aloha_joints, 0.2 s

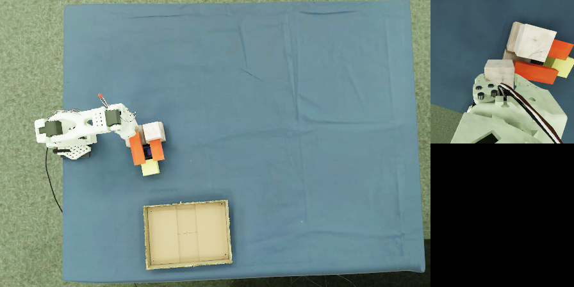R joints -8 -22 18 94 109, 144 29 98, 0 0 -100, 42 -91 0, 40. Camera 343 -103 1113, 3 8 -100, 100 -2 2
[-0.148, -0.388, 0.318, 1.635, 1.908, 0.35]

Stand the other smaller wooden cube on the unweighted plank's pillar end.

[0.053, -0.331, 0.296, 1.599, 1.900, 0.00]
